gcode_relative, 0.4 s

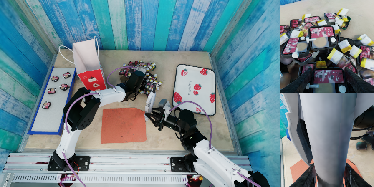R 217 -88 166, 47 86 -18, 82 -50 -28, 32. L 485 -48 58, 79 -26 -56, -33 -94 -3, 41. Camera -45 -38 839, 47 -1 -88, 1 -100 2

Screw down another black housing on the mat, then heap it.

T1 G91 G1 X0.2 Y-0.1 Z0.1 A0.3 B-0.1 C0.2 S0.0
T2 G91 G1 X0.3 Y0.0 Z-0.3 A0.1 B-0.1 C0.0 S38.5
